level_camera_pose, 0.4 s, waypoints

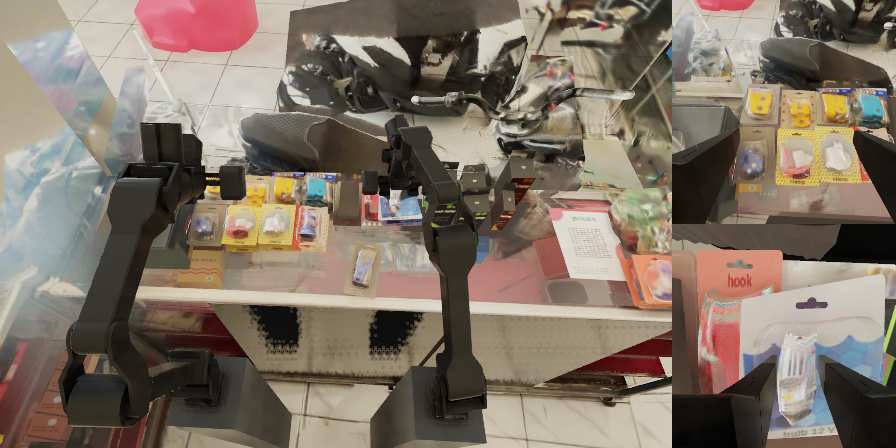R 163 806 610, 0 99 13, 100 0 -1, 27. L -253 578 485, 3 68 74, 100 -1 -3, 86. Camera 852, 1 84 54, 100 -1 0
R541702402500599513600500499027 L437645371503568574600499497086

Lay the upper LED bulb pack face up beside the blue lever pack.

R540699402500599514600500499023 L437644371503567574600499497086
